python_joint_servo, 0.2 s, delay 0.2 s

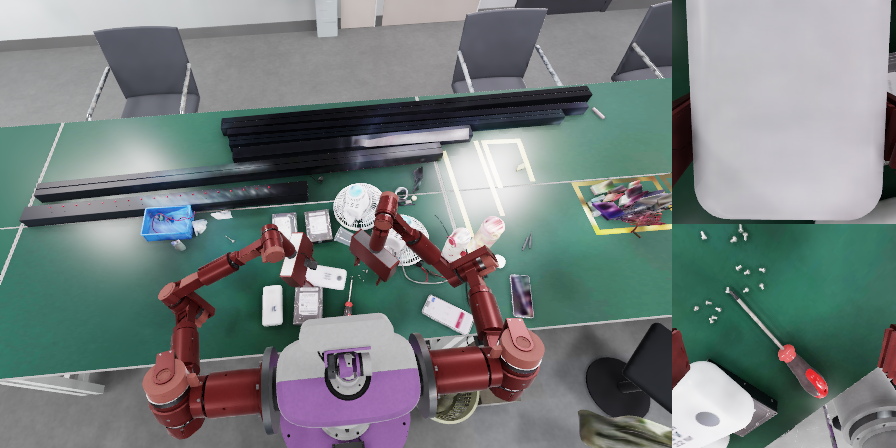R joints 158 -81 -130 -94 72 131 120, 366 -115 151, -7 9 -99, -77 -64 0, 92. L joints 28 75 -26 -102 -76 93 28, 393 78 109, -10 -34 -94, -96 28 0, 73. Camera -98 21 1300, 50 -3 -87, -9 -100 -1
right.servo_j([2.755, -1.408, -2.276, -1.648, 1.251, 2.283, 2.096])
right.gripper.move(0.092)
left.servo_j([0.488, 1.312, -0.451, -1.776, -1.323, 1.629, 0.484])
left.gripper.move(0.073)

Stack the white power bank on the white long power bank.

right.servo_j([2.735, -1.234, -2.311, -1.760, 1.437, 2.273, 1.688])
left.servo_j([0.451, 1.243, -0.458, -1.710, -1.493, 1.749, 1.042])
left.gripper.move(0.032)
